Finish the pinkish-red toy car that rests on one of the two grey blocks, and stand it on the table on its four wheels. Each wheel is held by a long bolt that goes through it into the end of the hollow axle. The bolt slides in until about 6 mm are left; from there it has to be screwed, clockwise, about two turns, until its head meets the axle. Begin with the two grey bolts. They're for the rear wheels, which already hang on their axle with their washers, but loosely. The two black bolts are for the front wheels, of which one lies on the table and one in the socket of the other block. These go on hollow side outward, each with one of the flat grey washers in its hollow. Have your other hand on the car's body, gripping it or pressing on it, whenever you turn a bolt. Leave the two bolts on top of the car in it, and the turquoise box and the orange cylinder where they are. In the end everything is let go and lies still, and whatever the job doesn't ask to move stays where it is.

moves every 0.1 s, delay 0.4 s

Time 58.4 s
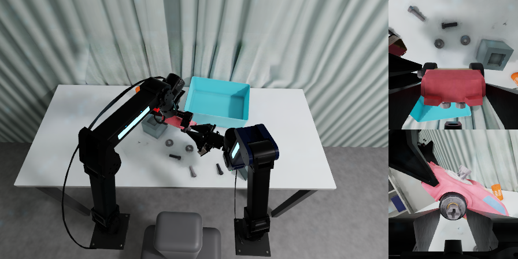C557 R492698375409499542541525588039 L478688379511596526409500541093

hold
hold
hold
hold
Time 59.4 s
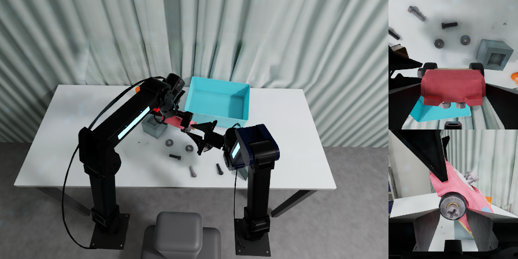C557 R492698375409500542542503591039 L478688379511596526409500541093

R499500499480500510482
R499500500459499520482
R499500500446499526490
R499500500443499528490
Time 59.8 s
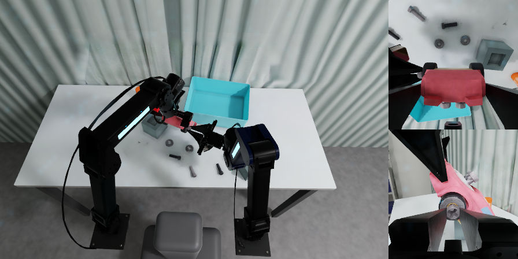C557 R492698375409499542542503591018 L478688379511596526409500541093

R499500500442499528490
R499499500441499529490
R499499500441499529490
R499499500441500528490
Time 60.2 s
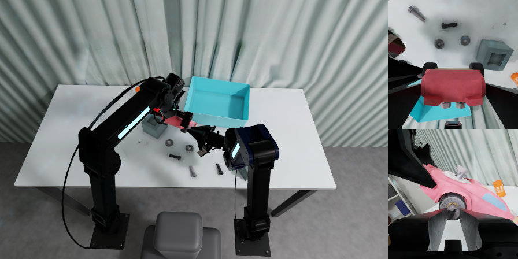C557 R492698375409499542535553577018 L477688379511596526409500541093

R499499500441499528490
R499499500440499528490
R499499500440499529490
R500500501440500529490
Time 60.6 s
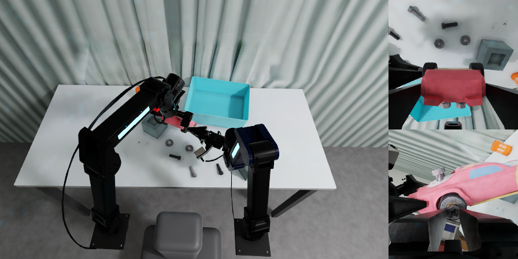C557 R492697376409499542505599512018 L478688379511596526409500541093

R500500501441500529490
R500500501441500528490
R500500501441500528490
R500500501440500528490
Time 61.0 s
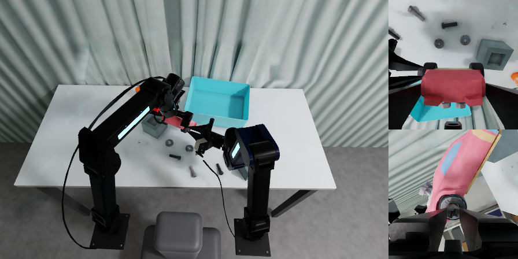C557 R492697376409500542477584451018 L478688379511596526409500541093

R500500501440500528490
R500501501440500528490
R500501501441500528490
R500501501441500528490
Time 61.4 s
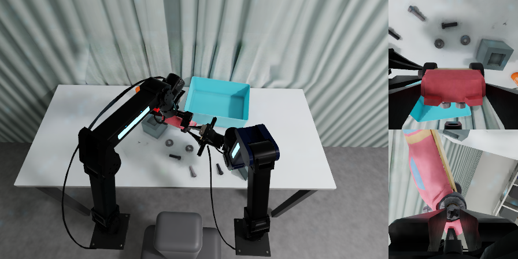C557 R492698377409500542459521411018 L478688379511596526409500541093

R500501501441500529490
R500501501441500528490
R500501500462500518490
R500501500482500508490
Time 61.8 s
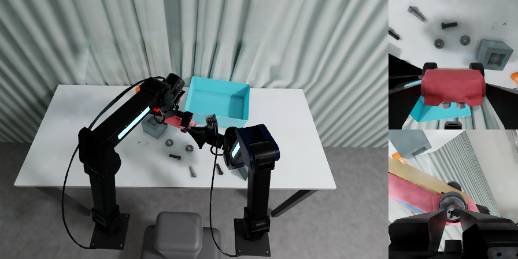C557 R492698377409500541465444425018 L477688379511596526409500541093

R500501500495500502490
hold
hold
R500501500482500509506
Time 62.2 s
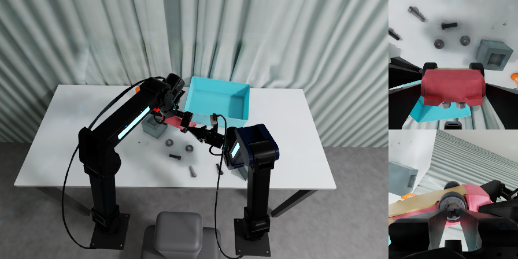C557 R492698376409500541486406470018 L477688379511596526409499541093

R500501500464500517500
R500501500453499523500
R500501500450499524500
R500500500449499524500
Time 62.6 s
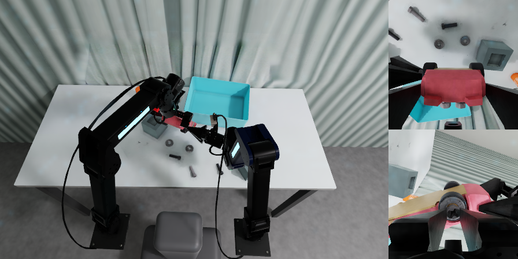C557 R492698376409500541489404475018 L477688379511596526409500541093

R500500500448499524500
R500500500466500516500
R500500500485500508500
R500500500496500502500
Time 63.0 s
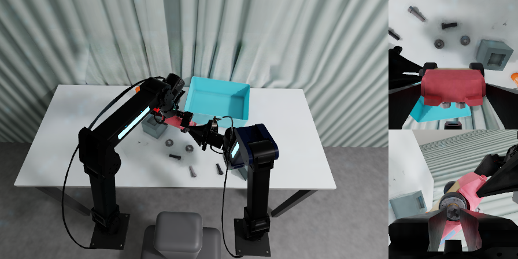C557 R492699376409500541514405530019 L477688379511596526409500541093

hold
hold
hold
R500500500490500505500
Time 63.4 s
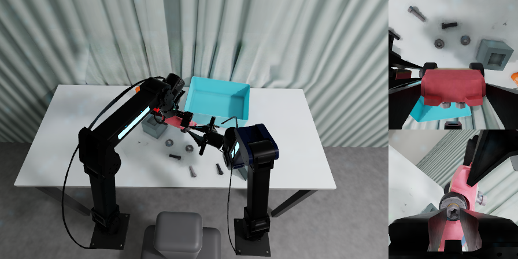C557 R492699376409500542528426561019 L478688379511596526409500541093

R500500500480500510500
R500500500474499513500
R500500500473499513500
R500500500483500508500
R500500500492500504500
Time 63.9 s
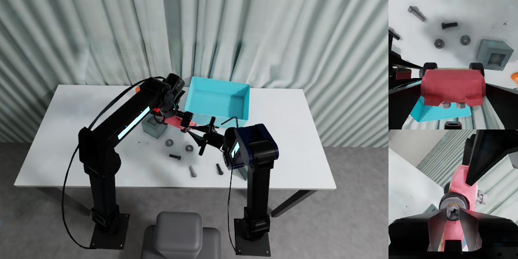C557 R492699376409500542531432566019 L478688379511596526409500541093

hold
hold
hold
hold
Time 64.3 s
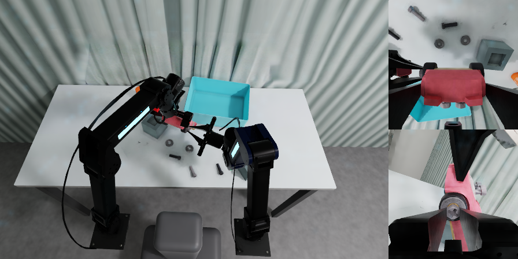C557 R492698376409499541537455581019 L478688379511596526409500541093

R500500500490500505500
R500499500480500510500
R500500500474500512500
R500500500473500513500
R500500500482500509500
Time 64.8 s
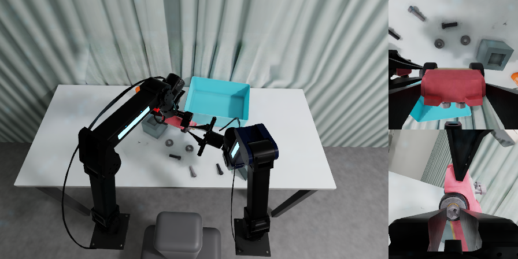C557 R492698376409499541538458583019 L478688379511596526409500541093

R500500500491500504500
hold
hold
hold
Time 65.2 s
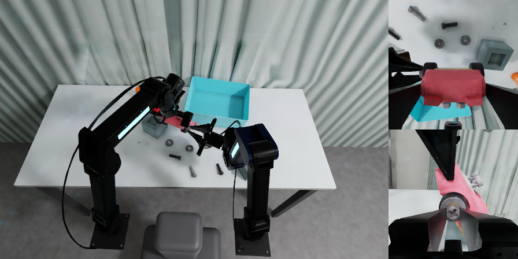C557 R492698376409499542541488590019 L478688379511596526409500541093

R500500500499500500521
R500500499500500500521
R501500499500500500514
hold
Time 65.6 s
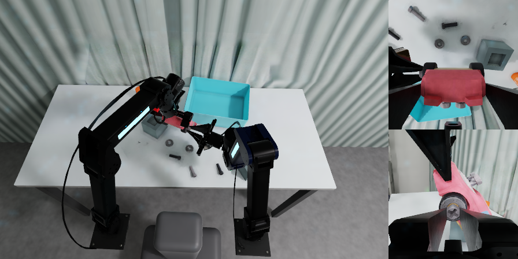C557 R492698376409499542542493591019 L478688379511596526409500541093

R501499500540500481500
R501499500580501462500
R501499501606501450500
R500499501613501446500
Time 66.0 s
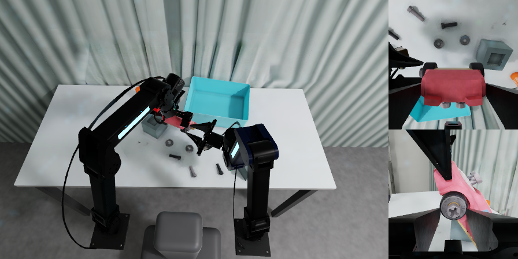C557 R492698375409500542542494591039 L477688379511596526409499541093

R500499500616501445500
R500500500616501445500
R500500500616501444500
R500499500616501444500
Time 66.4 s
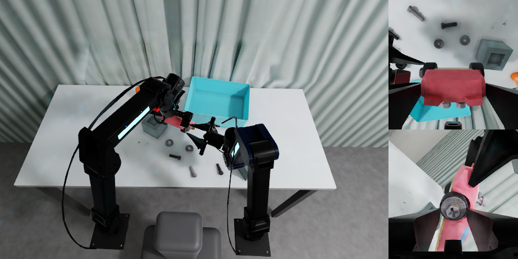C557 R492699376409500542520412544039 L477688379511596526409499541093

R500499500616501445500
R500501499615501445500
R500500499615501445500
R500501499615501445500
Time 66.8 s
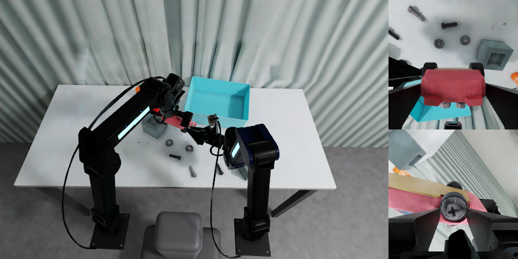C557 R492698377409500542460468414039 L477688379511596526409500541093

R500502500615501445500
R500502500614501445500
R500502500614502445500
R500503499614502445500
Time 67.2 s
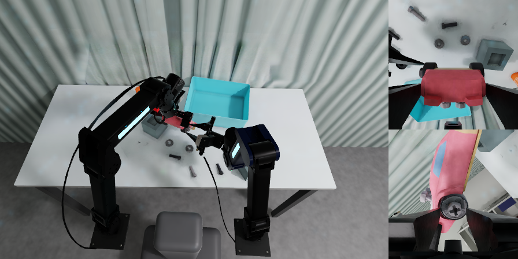C557 R492697376409499542485595471039 L478688379511596526409500541093

R500503499573501464500
R500502500534500484500
R501502500509500495500
R501501500503500498500
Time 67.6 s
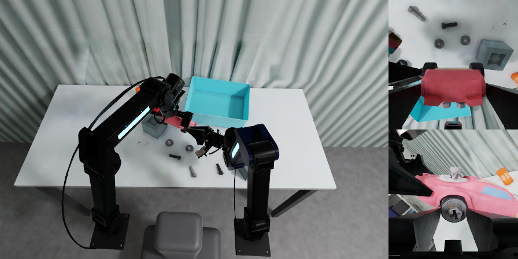C557 R492697376409499542535552578039 L478688379511596526409500541093

hold
hold
hold
R501501500500500500494
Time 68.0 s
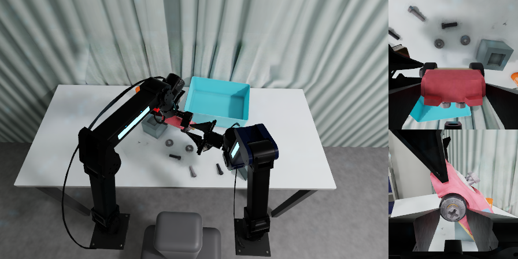C557 R492698375409499542542503591039 L478688379511596526409500541093

R501501499500500500494
R501501499500500500488
R500500499500500500488
R500500500500500500488
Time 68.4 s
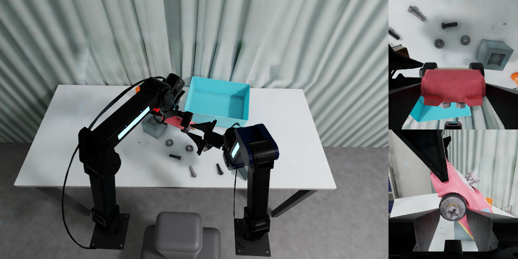C557 R492698375409499542542502591038 L478688379511596526409500541093

R500500500500500500488
R500500500500500500489
R500500500500500500490
R499500500500500500494
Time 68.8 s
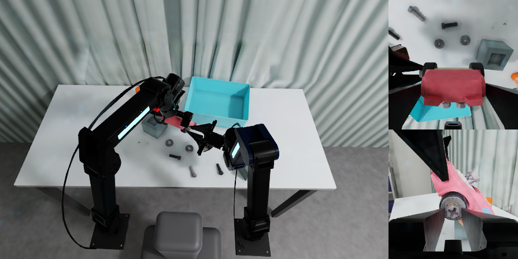C557 R492698375409499542542502591023 L478688379511596526409500541093

R499500501500500500494
R499500501479500510494
R499500500459500520504
R499500500445500526500
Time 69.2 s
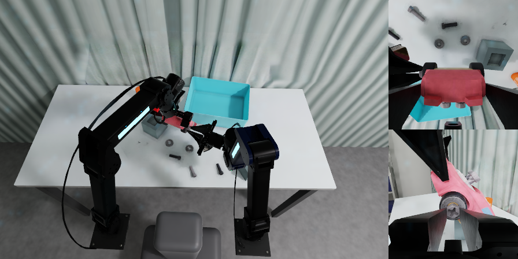C557 R492698375409499542542502591019 L478688379511596526409500541093

R499500500442500528500
R499500501440500528500
R499500501440500529500
R499500501440500529500
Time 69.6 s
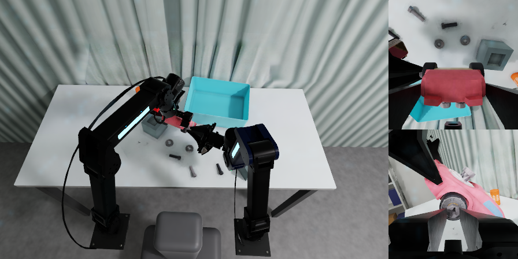C557 R492698375409499541537543582019 L477688379511596526409500541093

R499500501440500529500
R499500501440500529500
R499500501440500529500
R499501501440500529500
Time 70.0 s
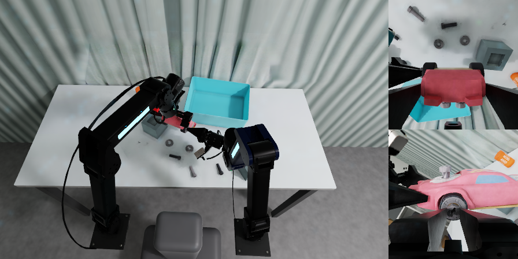C557 R492697376409499542517591539019 L477688379511596526409499541093

R500500502439500529500
R501499503439501529500 L500502498
R502499505438502528500 L499503496
R503499507438503528500 L499503495
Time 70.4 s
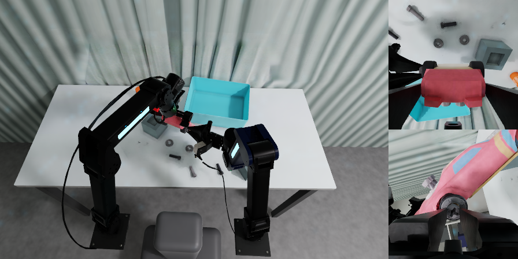C557 R492697376409500541485594469019 L477687379511596527408499540093

R504499509437504528500 L499503494498502501490
R506499512437506528500 L499503494498502501490
R507499514436507528504 L499502494498502501490
R507499516437508528500 L499502494497502501490
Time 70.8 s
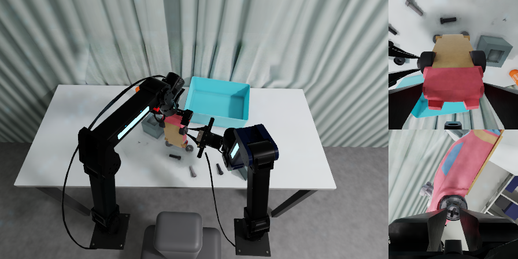C557 R490698374407500537466542416020 L478687381512595529408499539092

R507498517438509527500 L499502494497502501490
R508498517439509527500 L500502494497501501490
R509499518439510526500 L500502495
R510499520459510518500 L501501496
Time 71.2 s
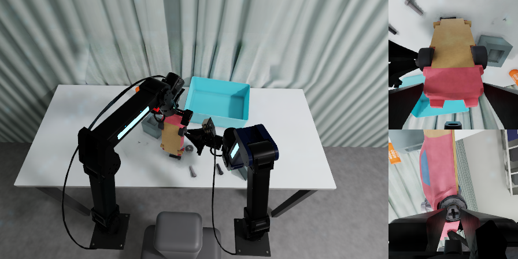C557 R490699373406501534468463413021 L477687381512595530408499539092

R511500520479511509500 L502501497
R511499520493511503500 L502501498
R511499520498512501500 L502501498
R511499520499512501500 L502500499
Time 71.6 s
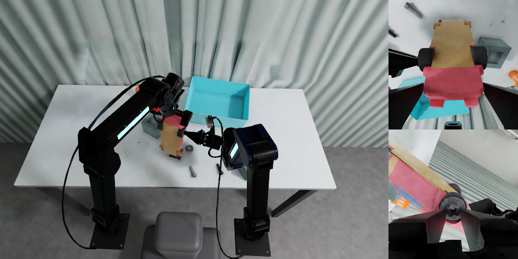C557 R489699371405500532486409460021 L477687380510595528408498540092

R511499520499512501500 L503500499
R511498520500511500500 L502500499
R509499518500511500500
R508499517501510500500
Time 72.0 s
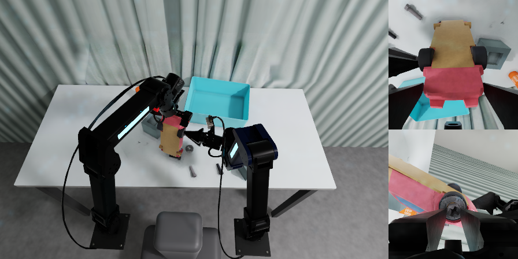C557 R489699371405501532490405471021 L477688380510596528408498540092

R508499516501510500500
R508498517501510500500
R508499516501510500500
R508499516500510500500
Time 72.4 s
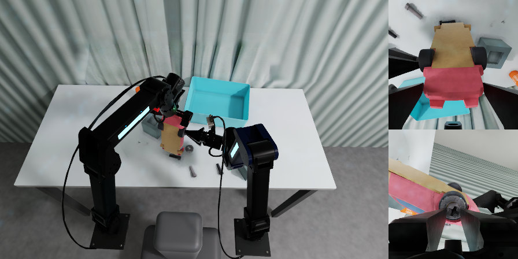C557 R489699372405501533490404472021 L477687380510595528409498540092

R508499516500510500500
R508499516500510500500
R508499516501510500500
R507499516501510500500
R507498516501510501500
R507498516500510501500
R507498516482510508506
R507498515464509516500
R507499515452508521500
R504498509450505523500
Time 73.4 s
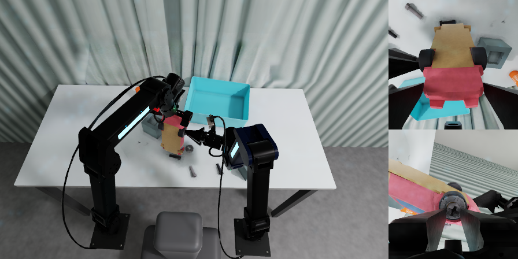C557 R490699372406501533490405472021 L477687380511595528409498540092

R503497508450505524506
R502496507450504524500
R492498491469494517506 L500495514507498499490
R490501486485492508500 L496493523511496501490
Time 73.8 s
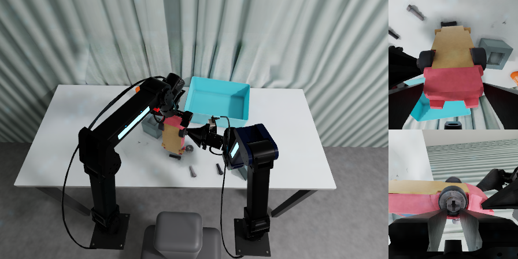C557 R491700374407501537505401516019 L477688379511596527409499541092

R500500500500500500506 L495494518508496501490
R500500500500500500500 L496496509504497501490
R497500496500498500506 L499497504
R490501488499493500500 L501498502
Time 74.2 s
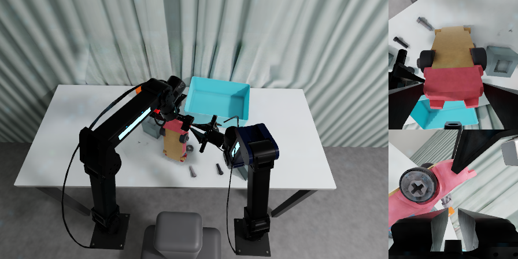C557 R493699380412500547532425558014 L479689376513597521410503543092

R489501487500492500506 L501499502
R492501485500492500530 L500499501
R494501484500492500531
R496501483500492499520
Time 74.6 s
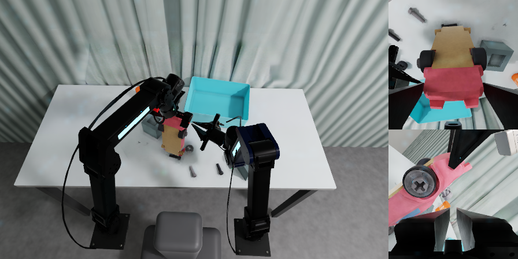C557 R496698383416499554536426557009 L477688379511596525409500541092

R495500483501492499500
R493499484538492477500
R491500485574492454500
R490499486598493440500
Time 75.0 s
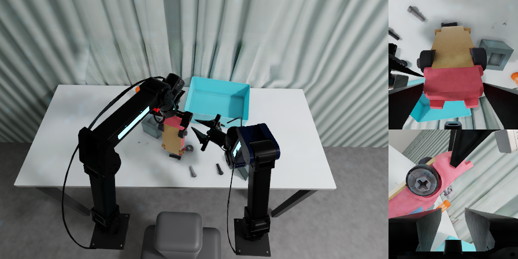C557 R497699383416500554537427557036 L477688379511596526409500541092

R489499486604493436500
R489500486605493435500
R489500486606493435500
R489501486606494435500
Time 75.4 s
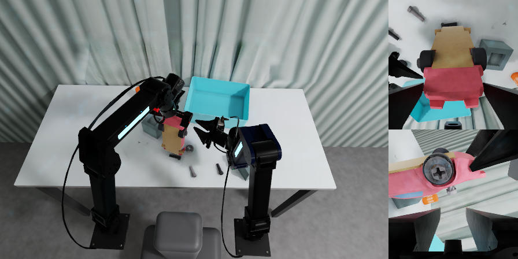C557 R499699382416500554507401511038 L477688379511596526409499541092

R488500485605494435500
R488501486605494435500
R489501486604494435500
R489501487605494435500
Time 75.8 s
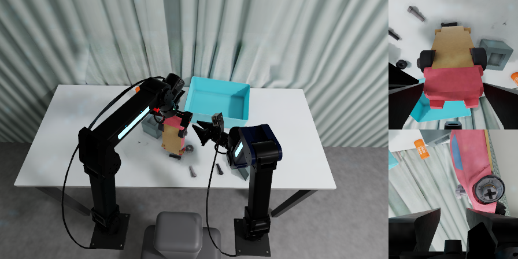C557 R499698383416500555446479418038 L477688379511596526409499541092

R489502486604494435500
R489502486604494435500
R489503486603494436500
R489503486566493458500
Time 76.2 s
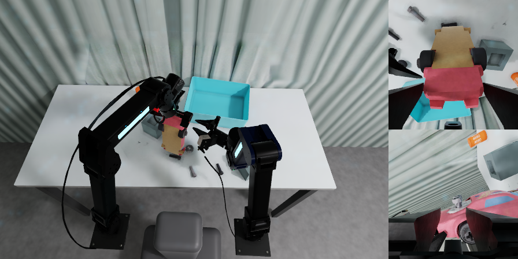C557 R499697382416499555495600494038 L477688379511596526409499541092

R490503486530493481500
R490503487508492494500
R489502487502492498500
R489502487500492499500
